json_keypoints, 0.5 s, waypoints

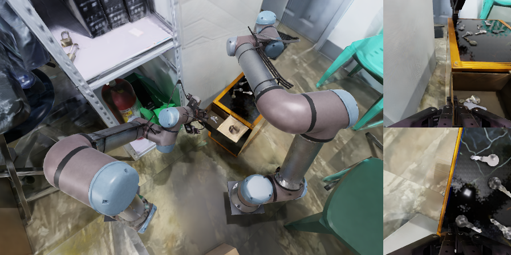R 628 -390 426, -1 0 -100, -84 54 1, 0. L 401 -127 388, 49 -54 -69, -72 -69 3, 4. Camera -144 -40 1262, 46 -2 -89, -5 -100 -1
{"right": {"points": [628.4, -390.1, 545.7, 636.0, -395.7, 425.7, 619.2, -384.9, 425.8]}, "left": {"points": [342.1, -62.5, 470.3, 392.2, -135.5, 388.3, 409.1, -119.1, 387.5]}}

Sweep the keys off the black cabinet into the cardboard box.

{"right": {"points": [554.7, -356.7, 546.8, 561.4, -363.5, 426.7, 546.6, -350.1, 426.8]}, "left": {"points": [342.2, -62.5, 470.1, 393.5, -134.2, 388.2, 407.9, -120.3, 387.5]}}
